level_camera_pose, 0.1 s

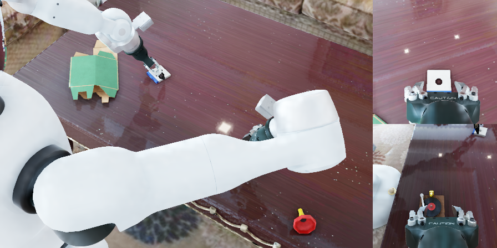R 141 1005 713, -46 85 27, 50 0 87, 62. L -104 1045 1073, 35 90 27, 61 0 -79, 77. Camera 1064, 0 78 63, 100 0 0
R535751428454585527550500587062 L474761518535590527561500421077

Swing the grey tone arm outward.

R533751426453584526549500587062 L474763519535590527561500421076
